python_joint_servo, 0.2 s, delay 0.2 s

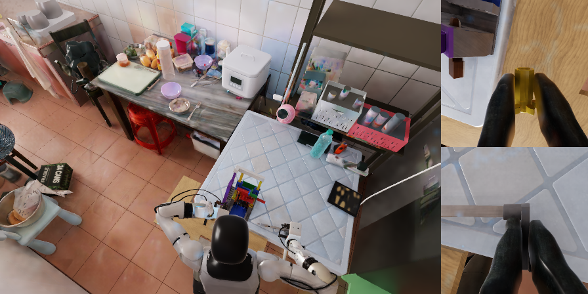R joints 49 -84 -11 -35 90 4 -23, 173 -282 64, 61 -9 -79, -15 -99 0, 7. L joints -94 65 -89 -36 -45 61 -31, 226 77 77, 9 -20 -98, -98 15 -12, 17. Camera -139 36 1199, 57 3 -82, 8 -100 2
right.servo_j([0.852, -1.458, -0.187, -0.615, 1.574, 0.069, -0.405])
right.gripper.move(0.007)
left.servo_j([-1.638, 1.143, -1.547, -0.632, -0.789, 1.057, -0.549])
left.gripper.move(0.017)

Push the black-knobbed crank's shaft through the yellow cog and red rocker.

right.servo_j([0.727, -1.235, 0.028, -0.662, 1.232, -0.117, -0.540])
right.gripper.move(0.000)
left.servo_j([-1.688, 1.164, -1.440, -0.772, -0.810, 1.093, -0.414])
left.gripper.move(0.000)
